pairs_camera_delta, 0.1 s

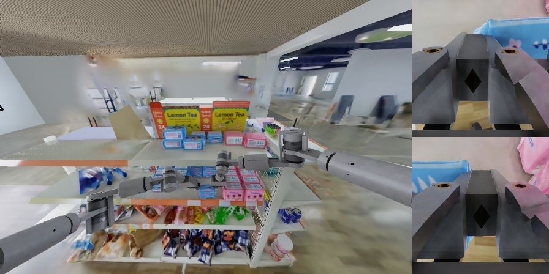R 74 360 836, -1 59 81, 100 1 1, 0. L -57 370 841, 38 56 74, 92 -23 -30, 0. Base. Camera 792, -1 -90 -44

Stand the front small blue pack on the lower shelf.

R: position x=-3 y=-1 z=+2 rotation rx=+0.0 ry=-0.1 rz=+0.3 | L: position x=+2 y=-2 z=+2 rotation rx=+0.2 ry=+0.3 rz=+0.0 | base forward=+0 left=+0 turn_left=+0.0
